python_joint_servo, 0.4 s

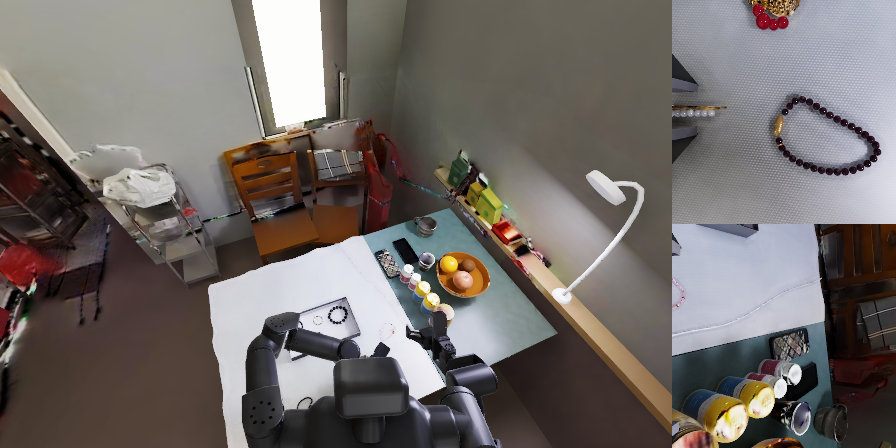R joints 20 -13 -18 -158 -32 79 -2, 366 -246 209, 81 15 -57, 17 -99 -3, 107. L joints -68 17 -112 -108 136 28 71, 200 -31 18, 0 0 -100, -64 -77 0, 26. Camera -74 52 1316, 64 1 -77, -2 -100 -2
right.servo_j([0.350, -0.233, -0.315, -2.756, -0.555, 1.373, -0.041])
right.gripper.move(0.107)
left.servo_j([-1.187, 0.301, -1.949, -1.882, 2.375, 0.481, 1.244])
left.gripper.move(0.026)

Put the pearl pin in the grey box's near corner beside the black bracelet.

left.servo_j([-1.184, 0.302, -1.951, -1.881, 2.370, 0.481, 1.240])
left.gripper.move(0.000)
